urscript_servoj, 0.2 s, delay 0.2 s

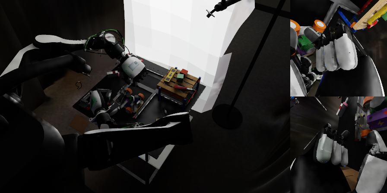R joints -48 -86 36 -150 -52 -8, 325 50 74, 61 9 -78, -20 -94 -27, 42, tips 36 104 71, 37 38 77, 23 74 6, 39 72 -7, 54 70 -19. L joints 16 -87 107 107 -68 -11, 464 45 59, -50 2 -87, -5 -100 0, 13, tips 36 -93 72, 35 -53 74, 19 -74 13, 34 -73 -1, 49 -73 -14. Camera -164 -429 899, 55 34 -77, 53 -85 0
servoj([-0.8414, -1.5088, 0.6256, -2.6248, -0.8995, -0.1416]) # right
rq_move(142) # right
set_thumb([0.036, 0.104, 0.071]) # right
set_index([0.037, 0.038, 0.077]) # right
set_middle([0.023, 0.074, 0.006]) # right
set_ring([0.039, 0.072, -0.007]) # right
set_little([0.054, 0.070, -0.019]) # right
servoj([0.2879, -1.5206, 1.8726, 1.8600, -1.1952, -0.1965]) # left
rq_move(219) # left
set_thumb([0.036, -0.093, 0.072]) # left
set_index([0.035, -0.053, 0.074]) # left
set_middle([0.019, -0.074, 0.013]) # left
set_ring([0.034, -0.073, -0.001]) # left
set_little([0.049, -0.073, -0.014]) # left

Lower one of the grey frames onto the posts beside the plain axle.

servoj([-0.7415, -1.5995, 0.5958, -2.4245, -1.0310, -0.0294]) # right
rq_move(82) # right
set_thumb([0.035, 0.109, 0.072]) # right
set_index([0.037, 0.033, 0.078]) # right
servoj([0.2804, -1.5194, 1.8876, 1.8581, -1.1851, -0.1827]) # left
rq_move(226) # left
set_thumb([0.036, -0.094, 0.072]) # left
set_little([0.048, -0.073, -0.014]) # left
